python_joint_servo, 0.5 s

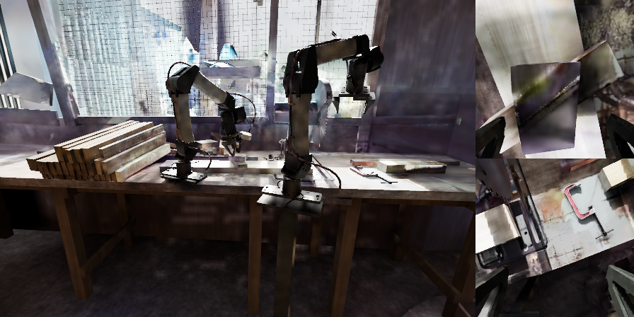R joints -40 86 101 -83 -17 -37, 273 -391 304, 47 0 -88, 1 -100 1, 90. L joints -23 85 56 -55 13 58, 230 94 93, 0 -25 -97, -99 -15 4, 90. Camera -741 -364 356, 88 40 -27, 42 -91 0
right.servo_j([-0.696, 1.506, 1.765, -1.442, -0.302, -0.641])
right.gripper.move(0.090)
left.servo_j([-0.398, 1.491, 0.973, -0.955, 0.226, 1.008])
left.gripper.move(0.090)

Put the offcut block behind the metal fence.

left.servo_j([-0.405, 1.520, 0.916, -0.838, 0.221, 1.005])
